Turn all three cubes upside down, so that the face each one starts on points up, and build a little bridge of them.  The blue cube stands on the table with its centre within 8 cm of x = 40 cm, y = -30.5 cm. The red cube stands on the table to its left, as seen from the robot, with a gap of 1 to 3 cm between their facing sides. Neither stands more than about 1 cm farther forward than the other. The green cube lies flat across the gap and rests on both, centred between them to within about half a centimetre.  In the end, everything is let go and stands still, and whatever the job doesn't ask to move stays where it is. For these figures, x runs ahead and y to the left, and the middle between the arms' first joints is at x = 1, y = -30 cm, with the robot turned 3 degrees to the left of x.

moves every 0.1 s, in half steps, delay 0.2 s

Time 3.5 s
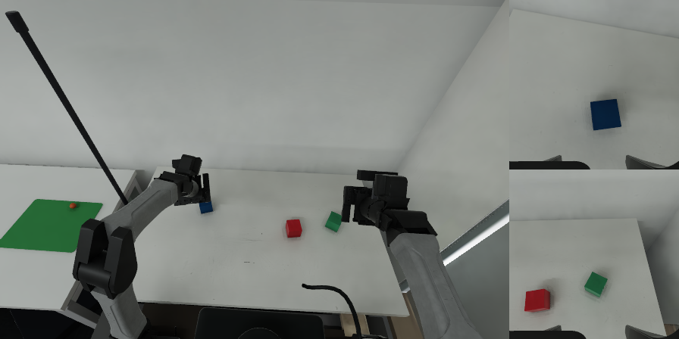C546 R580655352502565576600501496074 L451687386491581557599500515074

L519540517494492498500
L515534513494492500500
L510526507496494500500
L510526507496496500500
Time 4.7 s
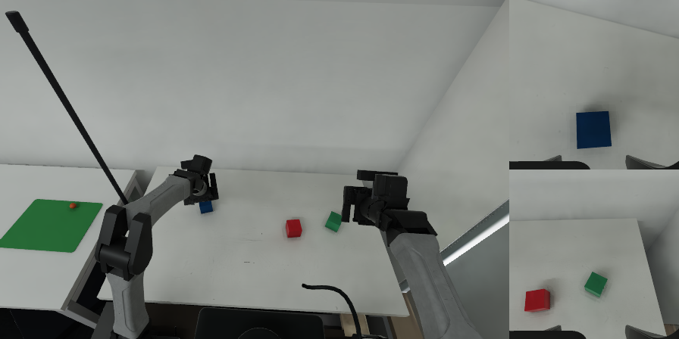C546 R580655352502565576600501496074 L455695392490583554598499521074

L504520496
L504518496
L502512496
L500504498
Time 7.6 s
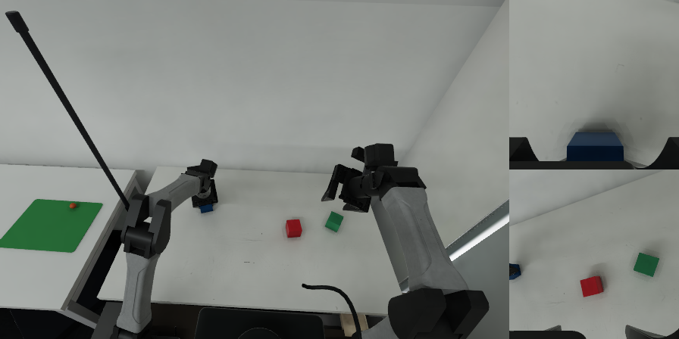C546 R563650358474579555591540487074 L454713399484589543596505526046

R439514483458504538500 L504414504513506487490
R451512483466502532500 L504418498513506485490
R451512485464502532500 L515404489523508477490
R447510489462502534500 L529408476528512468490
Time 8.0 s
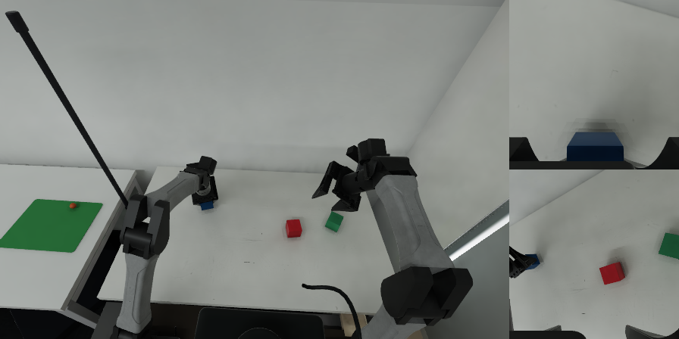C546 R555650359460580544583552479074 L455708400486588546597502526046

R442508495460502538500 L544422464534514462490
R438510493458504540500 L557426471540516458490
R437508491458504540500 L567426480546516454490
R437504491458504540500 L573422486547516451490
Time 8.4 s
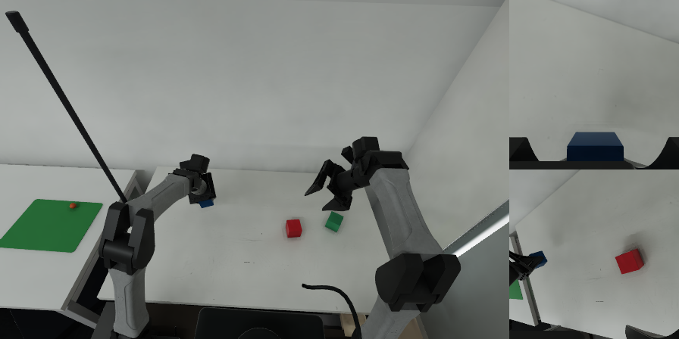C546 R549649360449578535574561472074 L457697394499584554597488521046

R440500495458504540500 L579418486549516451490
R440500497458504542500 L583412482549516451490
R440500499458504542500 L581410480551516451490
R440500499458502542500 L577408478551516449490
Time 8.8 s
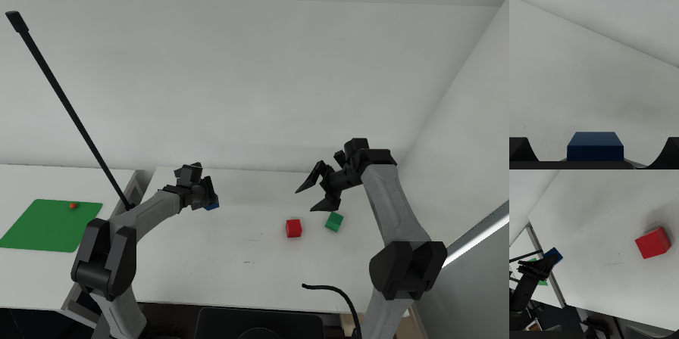C546 R541649360435572525562568461074 L465690388517572567593466513046

R440500501458502540500 L575408476549516449490
R440498505460504540500 L575406474549516449490
R442496507462504540500 L575404472549516451490
R442498509462504542500 L572402468549516451490
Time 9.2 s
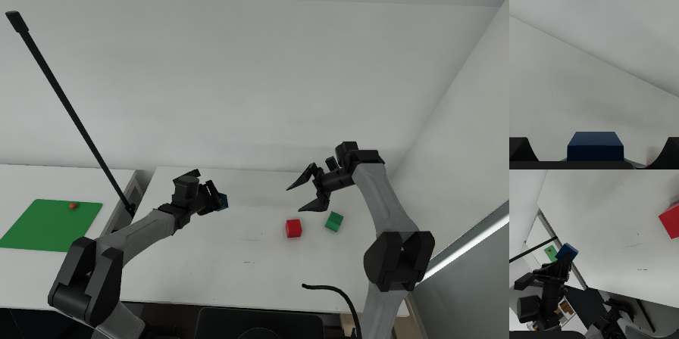C546 R533648361423562515548571450074 L475682382535553577585447499046

R442506509458504542500 L568400464551516451490
R441514511456504540500 L566400462551516449490
R439518513460504538500 L560400461549516451490
R443516513466502534500 L554402463546514454490
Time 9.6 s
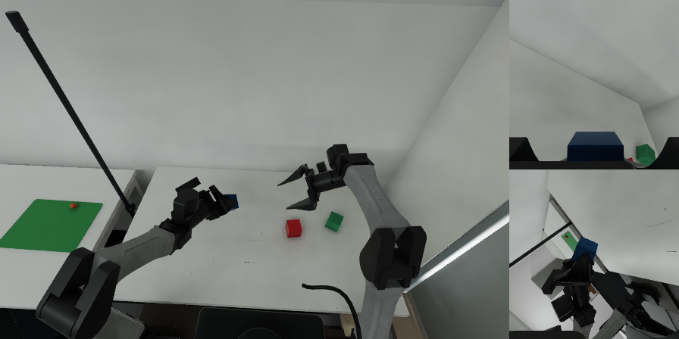C546 R524645362413549509534572440074 L486674377548530582572432483046

R451514513471502528500 L542408468542512460490
R464508510481502521500 L535420472536510466490
R474510507485502515500 L525440475530508470490
R482510505487502511500 L519458477523506477490
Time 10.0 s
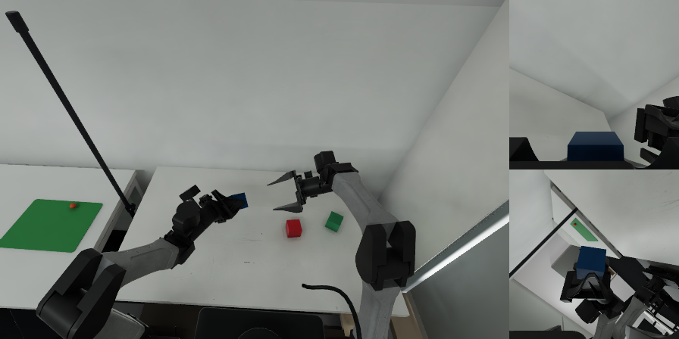C546 R516647363407537504524567430074 L494663372557506582556425466046

R486506501490500507500 L515470477519506481490
R488504497490500507500 L513470479517504483490
R490506495490500505500 L509474481515504485490
R490510493490500505500 L507478482513504485490
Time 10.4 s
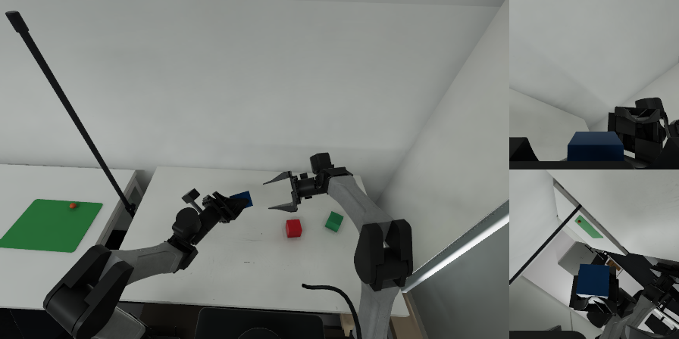C546 R513647364406533504520566428074 L498658369560492580548423457046

R492508492492500502500 L507480482513504485490
R493506490492498502500 L507484482511502487490
R495504490494498502500 L503488484510502491490
R497504490494498502500 L499490488508502494490
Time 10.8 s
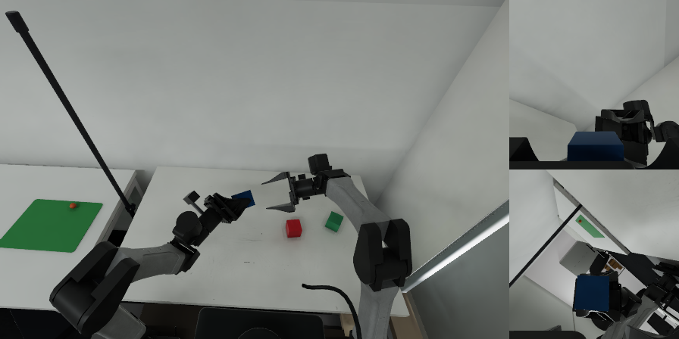C546 R512648365405532504519565427074 L500655368560485578543423452046

R497504490494498502500 L495492490506500496490
R497504490494498502500 L495498490
R499504490494498502500 L496498492
R500502492 L498498492
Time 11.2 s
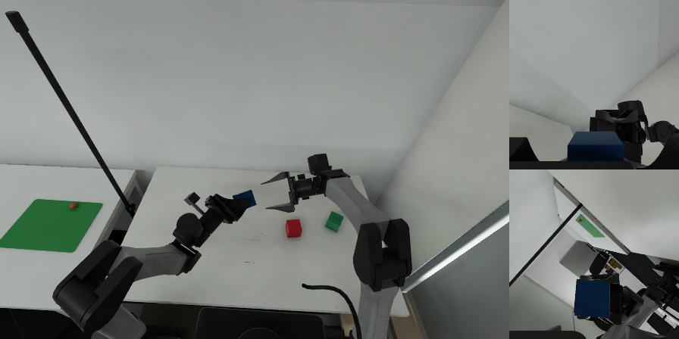C546 R512648365405532504519565427074 L500654367560481578541423450046

R500498496 L498496496
R500496498 L500496496
R500496498
hold
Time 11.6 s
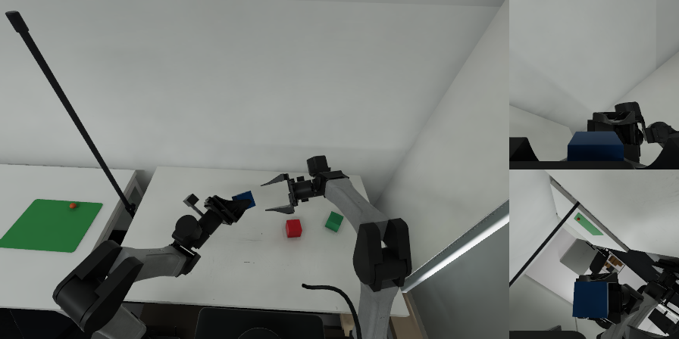C546 R511649364405531503519563425074 L500654366560480577540424449046

hold
hold
hold
hold
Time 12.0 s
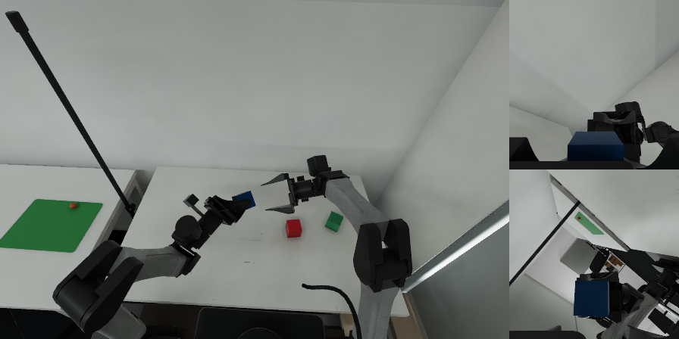C546 R511649364405531503519564425074 L500654366560480577540424449046

hold
R498498500498496498500
R498492498498490498500
R490484497496482500500
R484488497494474500500
R478512493488476499500
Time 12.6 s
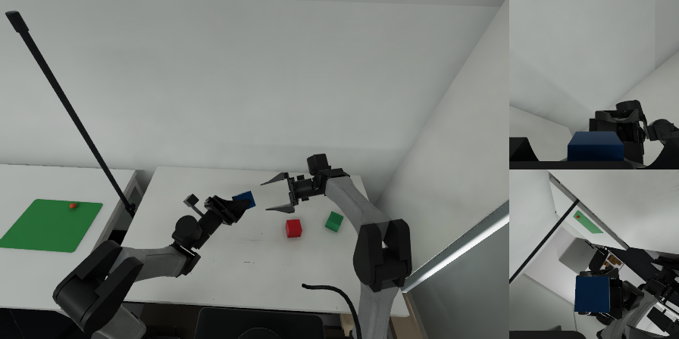C546 R511646363405531501520564426074 L500654366560480577540424449046

R475528487484482497500
R467540484484488497500
R457540490490494499500
R452542499494498498500
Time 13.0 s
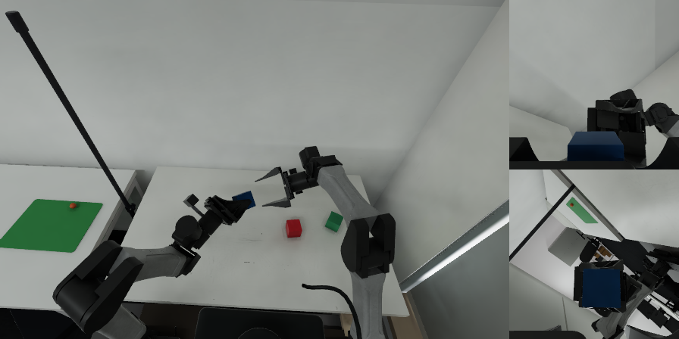C546 R507643362405531490528564428074 L500654366560480577540424449046

R454542504
R462520510
R479504515508504500500
R483502515508504500500
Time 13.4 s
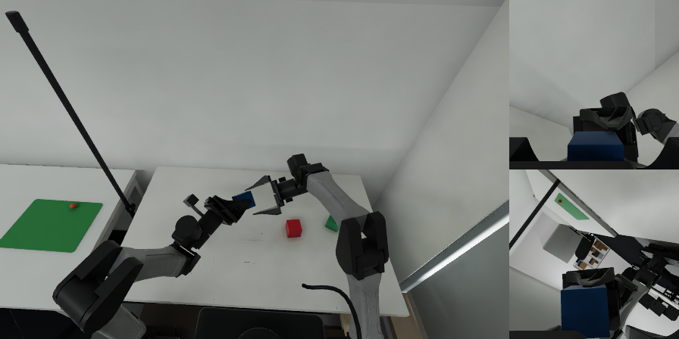C546 R500650360406530485531559425074 L500653366560480577540424449046

R485504513506504498500
R482508509504504496500
R482512507504504496500
R484512505504504496500
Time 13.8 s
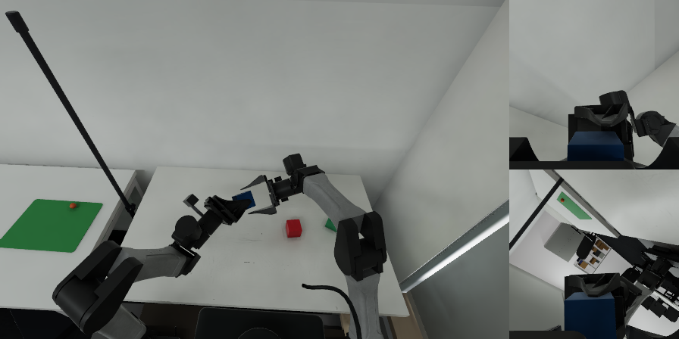C546 R497650361405529486530561426074 L500653366560480577540424449046

R484510507504504496500
R484508509506504496500
R488504509506504496500
R494506508504504496500
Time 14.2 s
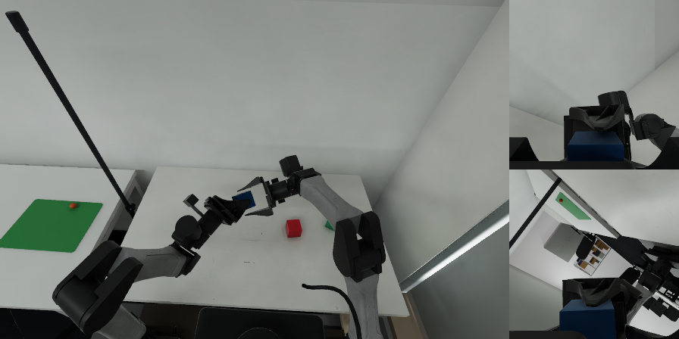C546 R494651360405529485530560426074 L500653366560480577540424449046

R498506508504504496500
R500506508504504496500
R500506508504504496500
R500506508504504496500
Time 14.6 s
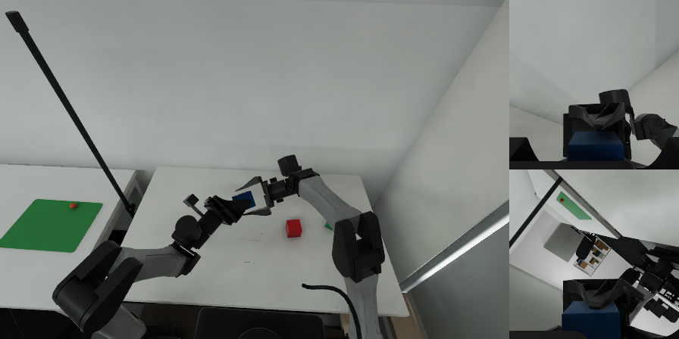C546 R493651360405529486530561427074 L500654366560480577540424449046

R500506506
R500504504
hold
hold
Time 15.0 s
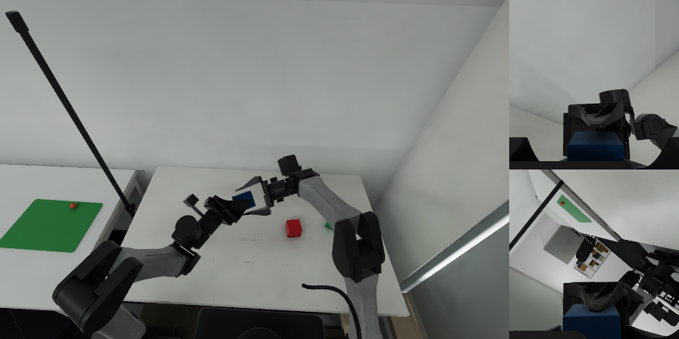C546 R493652361406531487530561427074 L500654366560480577540424449046

hold
hold
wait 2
R500498500498500500460
R500498500498500500460
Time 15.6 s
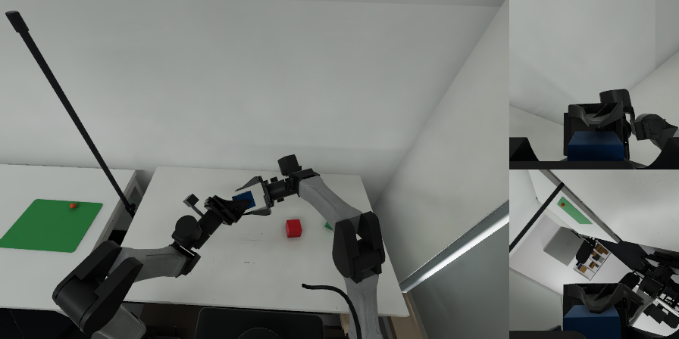C546 R493652361406531488530562427074 L500654366560480577540424449046

R500498500500500500460
R502498500500500500460
R502498500500500500460
R500498500500500500460
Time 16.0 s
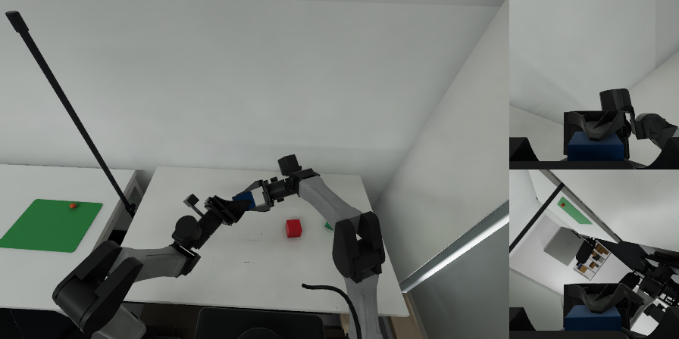C546 R493652361406531488530562427047 L500654366560480577540424449046

hold
hold
L498500502500500498530
L498500502500500498530
L498500502500500500529
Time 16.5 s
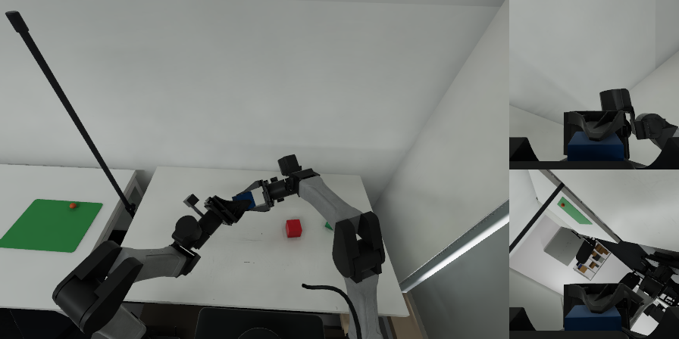C546 R493652361406531488530562427047 L500654366560480577540424449046

R500498498500500500460 L498500502500500500509
R500498498500500500460
R500498500500500500460
hold
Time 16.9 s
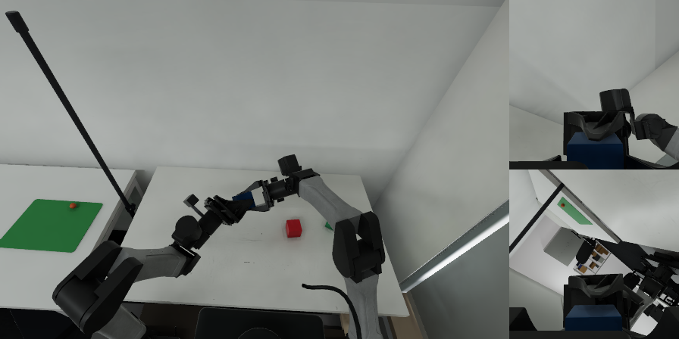C546 R493652361406531488530562427046 L500654366560480577540423449075

R508502504 L491500490
R514502507 L481502481
R523506513502498498490 L462504468
R533508518506498498490 L448500461
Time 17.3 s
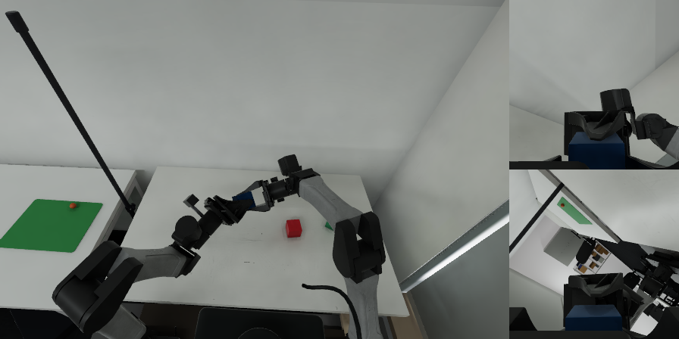C546 R493652361406532488530561427046 L500654366560480577540423450075

R535526522513496487490 L446496469502496498500
R533554518515494475490 L451502483502494500500
R527578513518494463490 L456510500500490500500
R520594503520492457490 L460508508500490500500
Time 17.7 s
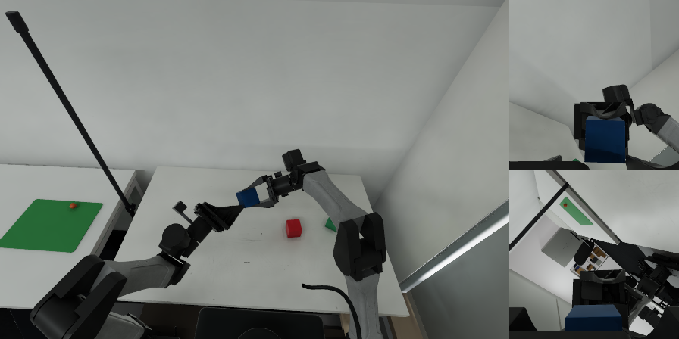C546 R497648363407535490533566433046 L491654360559480578540423450075

R518600499522492453490 L460500510502490500500
R518600503523490451490 L458492510504490498500
R518600507527490450490 L458492510504490498500
R514598505527490450490 L460496510504490500500
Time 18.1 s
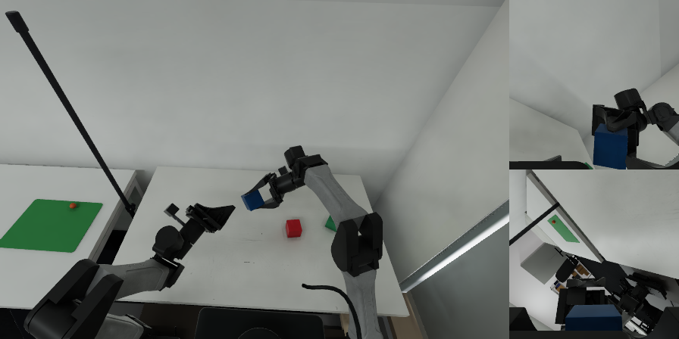C546 R500654363414551493545567441046 L485656362554481582544423454075

R514598505527490450490 L462498508504490500500
R518592507529490450490 L462496508504490500500
R520588507529490450490 L462494508504490500500
R524584507531490450490 L460494510504488500500
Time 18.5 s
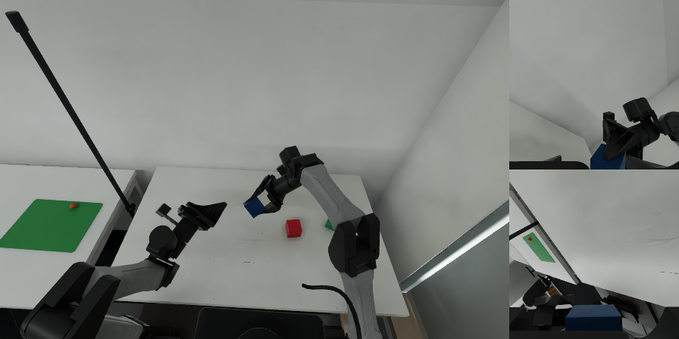C546 R501663362428569499561563452046 L479656365548481586547423457075

R524576507534490452490 L460494510504488500500
R524566509538490454490 L460498510504488500500
R523556515542490456490 L460498510504488500500
R521554519542490456490 L458496510504488500500
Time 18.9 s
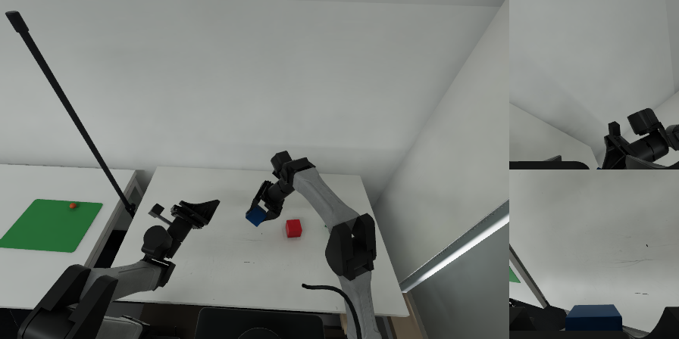C546 R503674361446584505577551463046 L472656367543481588549423460075

R519554521542490456490 L459496512504488500500
R521556523542490456490 L459496512504488500500
R521558523540490456490 L460498510504490500500
R523556525540490456490 L460500510502490500500
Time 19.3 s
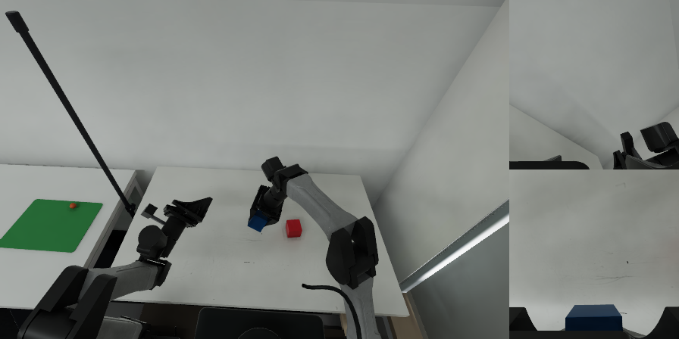C546 R505681359465592517589539475046 L466657369536481591552423463075

R521556527540492458490 L462502510502490500500
R519554525536492462490 L468504510502492500500
R515546525532494468490 L476504507502494500500
R513538525529494474490 L480506507500494500500
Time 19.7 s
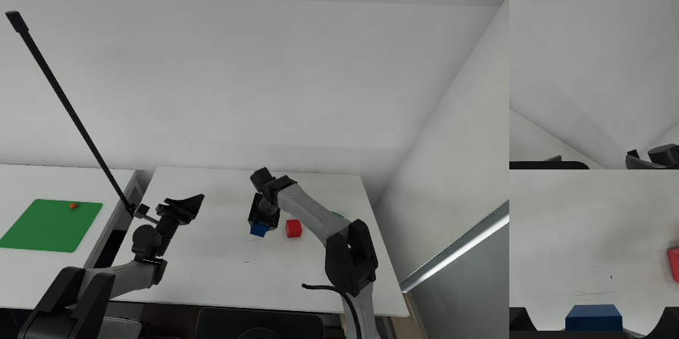C546 R507690359483594530596522485046 L459656372530480593554423466075

R511530525527494479490 L484506505
R509522522523494483490 L484506505500496500500
R505518520521494485490 L484506505500496500500
R503518518519494485490 L486506505500496500500
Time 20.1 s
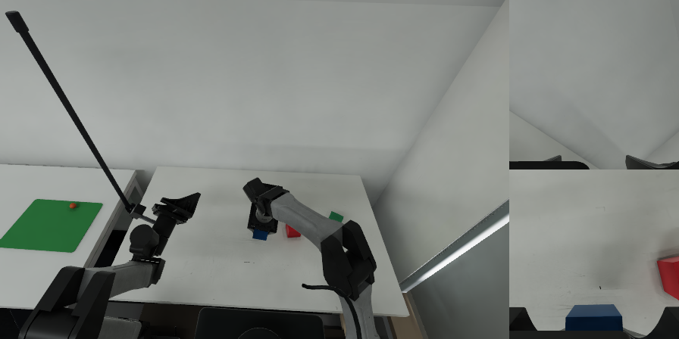C546 R509697359496591541599509489046 L455656373526479594555423468075

R503520514517494485490 L488508505500496502500
R505522512517496485490 L488508505500496502500
R505518510511496487490 L490508505
R505512510510496491490 L492506504
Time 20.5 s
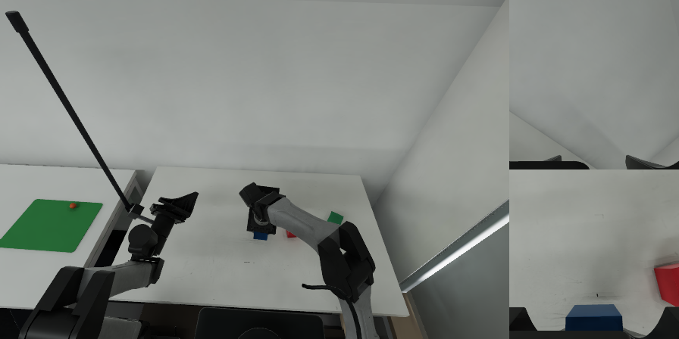C546 R510699360500589546600504491046 L454656373525479595556423468075

R503506512506496496490 L494506502
R501506510506496498490 L496506502
R502508506 L496506502
R502508506 L496506502
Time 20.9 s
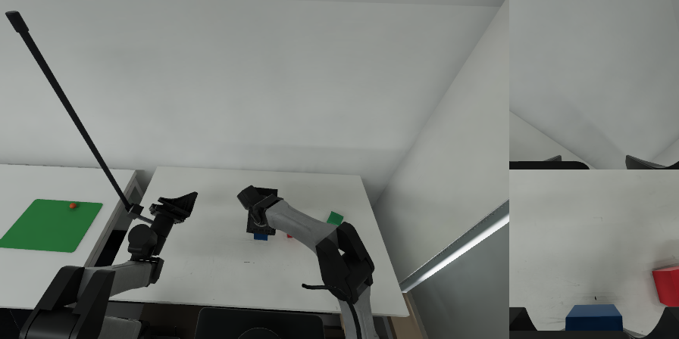C546 R510700361503587549600501492046 L454656374525479595556423469075

R502506504 L496504502
R500502504
hold
hold
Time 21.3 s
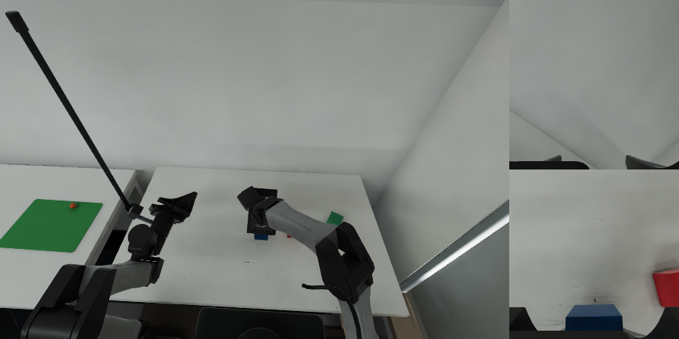C546 R510701361503586550600501493046 L453657374524480595556423469075

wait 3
R500506506
R501512514
R499526520
R495540526
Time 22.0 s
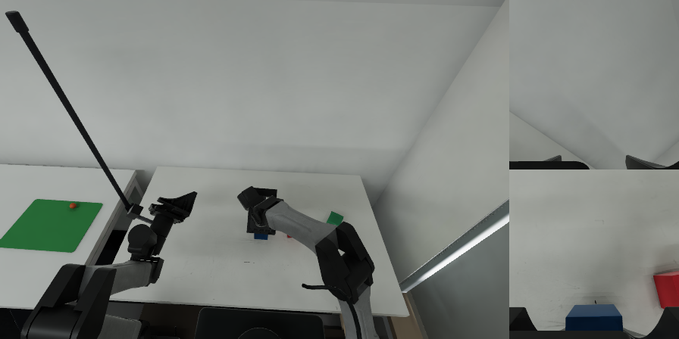C546 R510701362502586551600501494046 L453656374524479595557424469075

R497552524
R499562518
R501558510
R500554504
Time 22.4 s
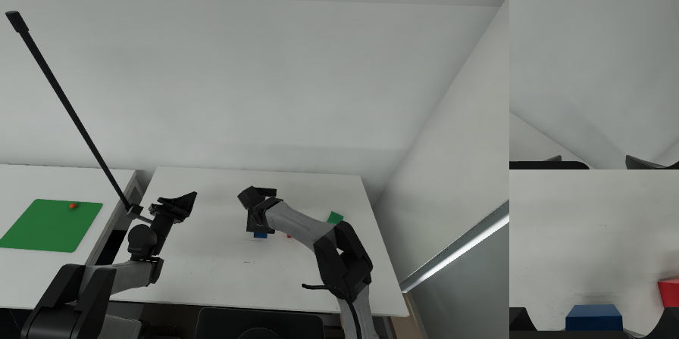C546 R510703364502585553600502494046 L453656374524479595557424469075

R502548502494502496490
R502546502494502496490
R504542500494502496529
R504538500494502496529
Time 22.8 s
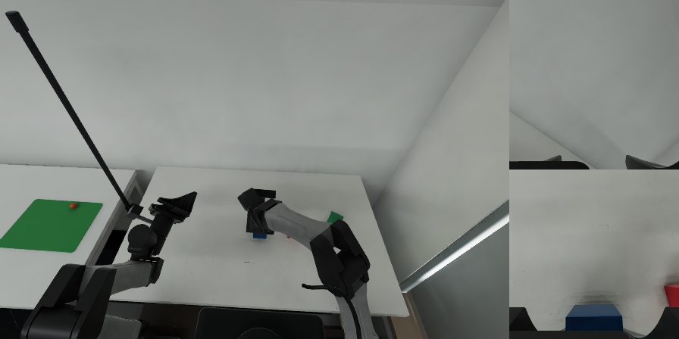C546 R509706365501585553600502495046 L453656374524479595557424469075

R504536500494502496528
R504536498494502496509
R506514496494502496500
R508492494494502496500
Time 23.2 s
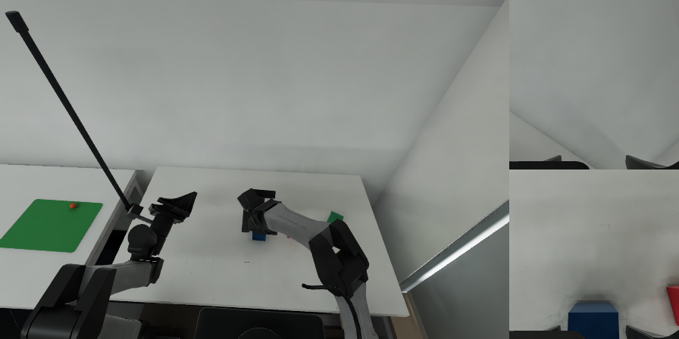C546 R509706365501585553600502495075 L453656374524479595557424469075

R509452489494502496500
R509414489494502496500
R512404491498500500500
R518408491
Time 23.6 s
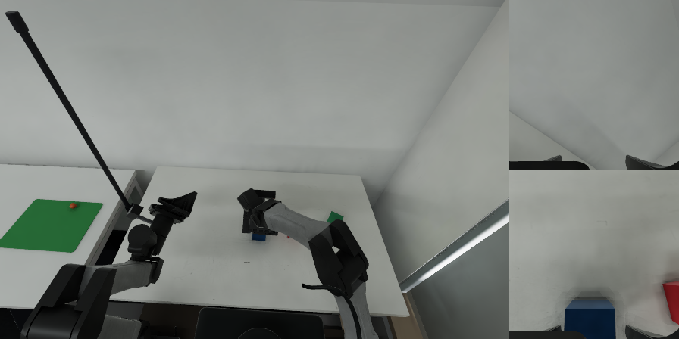C546 R510705364503586551600500495075 L453656374524479595557424469075

R549432477502494502500
R571450472502488500500
R575468472502488500500
R573482482504484502500
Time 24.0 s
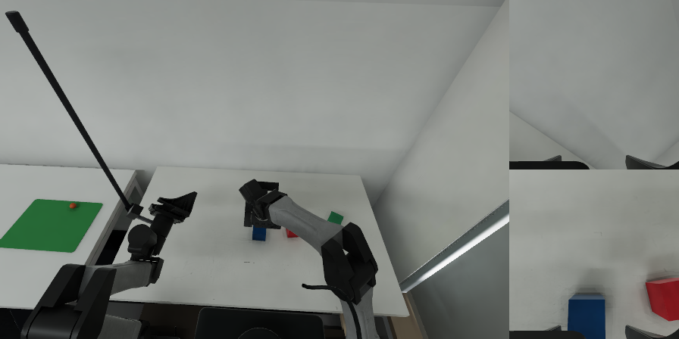C546 R513694363502585553600501495075 L453656374524479595557424469075

R566492493508480506500
R566500493508478508500
R544494502508482508500
R529490512511482509500
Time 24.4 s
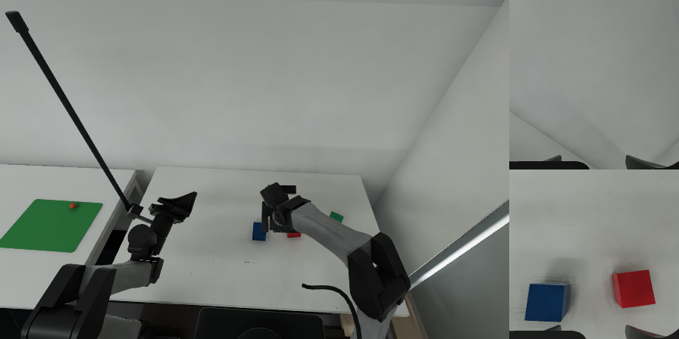C546 R528693358501585553600499500075 L453656374524479595557424469075

R519490517513482509500
R523496511510482507500
R525498511508486506500
R517494511508488506500
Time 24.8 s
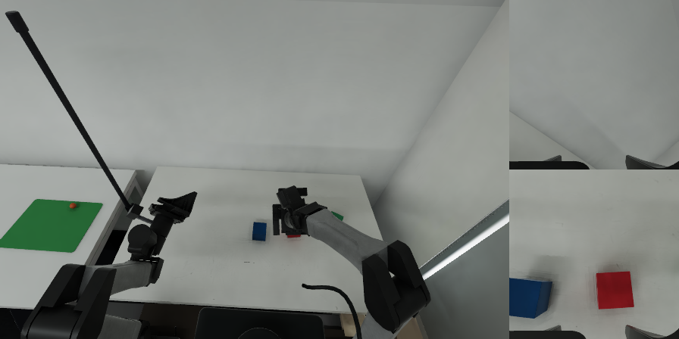C546 R536694358496583555600501507075 L453656374524479595557424469075

R511492509506488508500
R504490508506490506500
R504490508506492506500
R504492508504492506500
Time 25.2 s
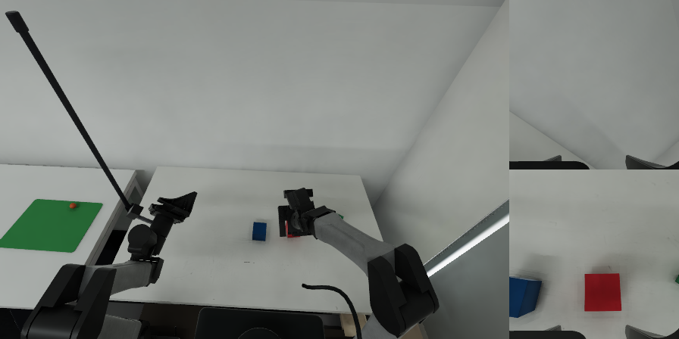C546 R540695359493582556599501511075 L453656374524479595557424469075

R508494506504492506500
R512496505504492506500
R506494504504494504500
R498492504504496504500
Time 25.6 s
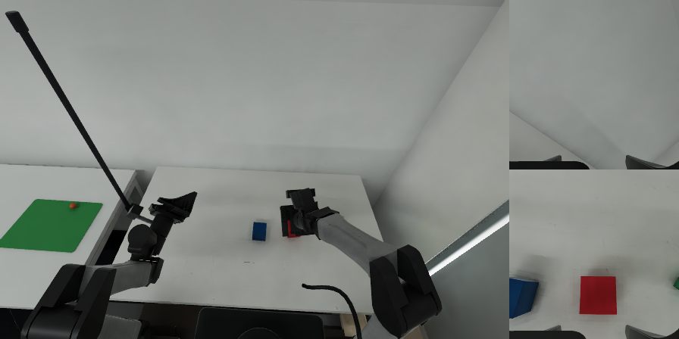C546 R542696360491581557599502513075 L453656374524479595557424469075

R494488504504496504500
R494490502502496504500
R494490500
R494490500
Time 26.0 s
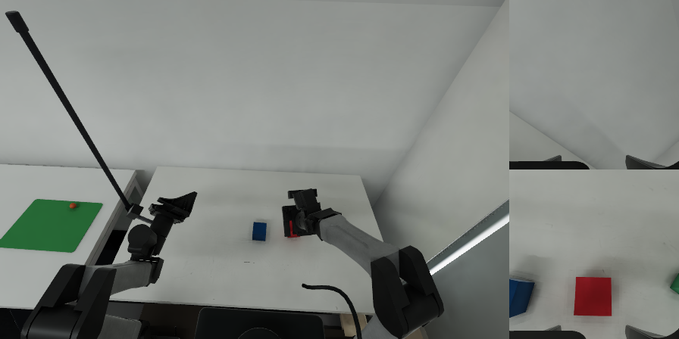C546 R544696360490581558599502514075 L453656374524479595557424469075

R496490500
R498492500
R498496500
R500498500
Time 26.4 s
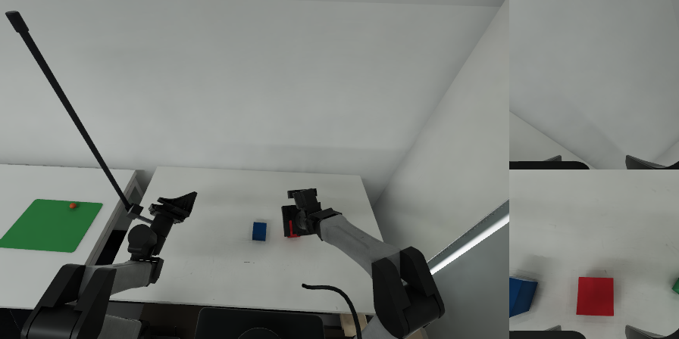C546 R543695360489580558599503516075 L453656374524479595557424469075

hold
hold
R503518514490504497500
R505534524480506493500
R502558542478508493500
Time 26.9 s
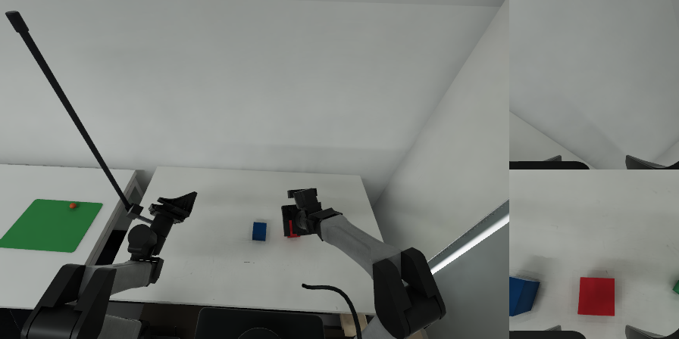C546 R543695360488580558599503516075 L453656374524479595557424469075

R502582544478506493500
R503574520482504495500
R501562516488504497500
R497546522494502498500
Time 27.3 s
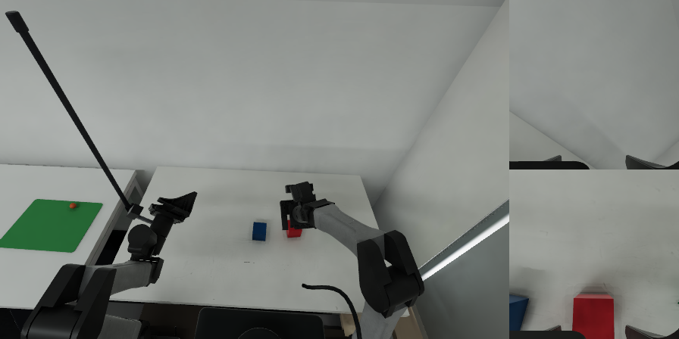C546 R543701367492584553599502513075 L453656374524479595557424469075

R493538526
R493532526
R495524518500502500460
R495518516500500500460
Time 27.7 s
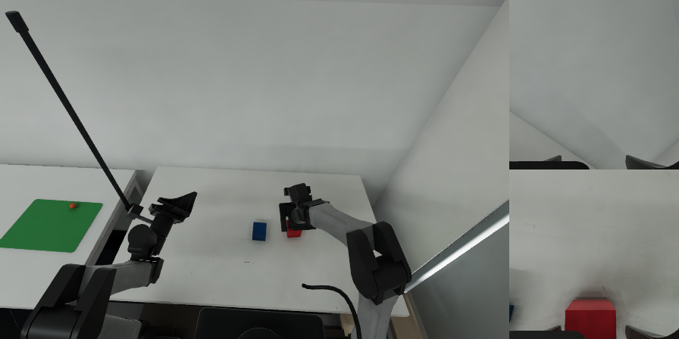C546 R543707369493587549599501512075 L453657374524479595557424469075

R495516516500500500460
R497516514500500500460
R497498512500502500460
R499478510500502500460
